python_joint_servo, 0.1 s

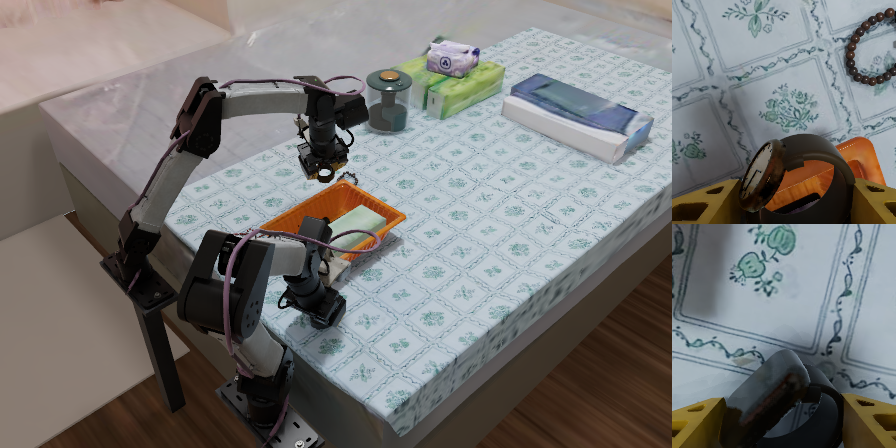R joints 28 68 28 -29 5 12, 212 -131 27, 36 10 -93, 27 -96 0, 50. L joints -17 128 118 -72 -18 -88, 462 140 113, 23 25 -94, 94 -32 14, 46. Camera -325 -769 943, 52 57 -64, 74 -67 0
right.servo_j([0.493, 1.187, 0.495, -0.508, 0.081, 0.207])
right.gripper.move(0.050)
left.servo_j([-0.295, 2.231, 2.064, -1.256, -0.308, -1.545])
left.gripper.move(0.046)

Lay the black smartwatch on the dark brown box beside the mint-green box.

right.gripper.move(0.009)
left.servo_j([-0.393, 2.159, 1.984, -1.180, -0.324, -1.741])
left.gripper.move(0.001)
